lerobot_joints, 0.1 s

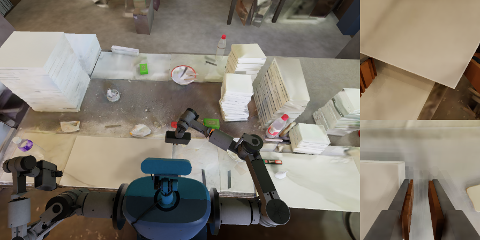R joints 15 105 -45 90 81 60, 395 -5 23, 14 13 -98, 1 -99 -13, 12. L joints -34 -42 -120 -97 110 75, 146 612 21, 7 -18 -98, -92 -39 1, 68. Camera -103 -46 1084, 53 2 -85, 4 -100 1
{"right_j1.pos": 15.2, "right_j2.pos": 104.8, "right_j3.pos": -45.2, "right_j4.pos": 89.8, "right_j5.pos": 80.8, "right_j6.pos": 60.2, "right_grip.pos": 18, "left_j1.pos": -33.6, "left_j2.pos": -41.7, "left_j3.pos": -120.3, "left_j4.pos": -96.9, "left_j5.pos": 109.6, "left_j6.pos": 74.8, "left_grip.pos": 100}

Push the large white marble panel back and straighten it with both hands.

{"right_j1.pos": 15.2, "right_j2.pos": 105.5, "right_j3.pos": -43.3, "right_j4.pos": 90.4, "right_j5.pos": 80.8, "right_j6.pos": 59.1, "right_grip.pos": 18, "left_j1.pos": -33.1, "left_j2.pos": -40.9, "left_j3.pos": -120.0, "left_j4.pos": -97.2, "left_j5.pos": 108.9, "left_j6.pos": 74.5, "left_grip.pos": 100}
